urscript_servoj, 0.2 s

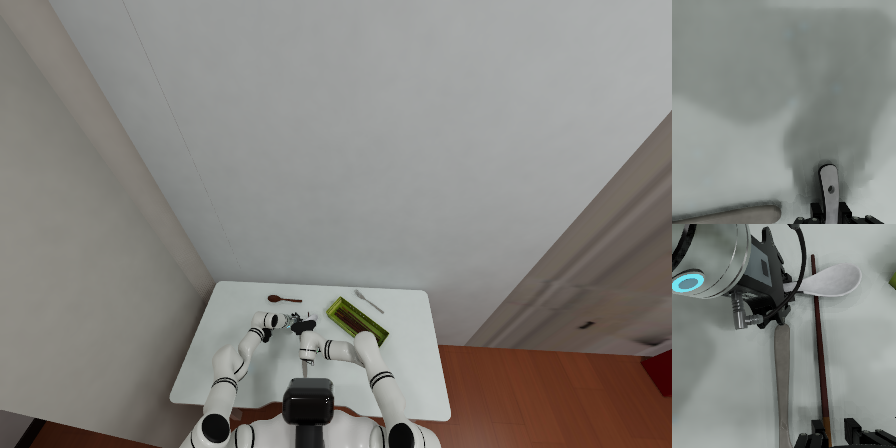R joints 84 118 -150 -57 58 66 74, 363 54 50, 28 5 -96, 18 -98 0, 22. L joints -56 -108 112 29 -64 -44 -114, 509 117 16, 37 -28 -88, 91 29 29, 15. Camera -73 -64 1306, 70 1 -72, 1 -100 0
servoj([1.4695, 2.0545, -2.6203, -0.9947, 1.0164, 1.1477, 1.2936]) # right
rq_move(166) # right
servoj([-0.9743, -1.8913, 1.9487, 0.5032, -1.1142, -0.7620, -1.9876]) # left
rq_move(192) # left

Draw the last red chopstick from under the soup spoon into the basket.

servoj([1.4945, 2.0794, -2.6462, -0.9309, 1.0459, 1.1162, 1.2942]) # right
rq_move(164) # right
rq_move(218) # left
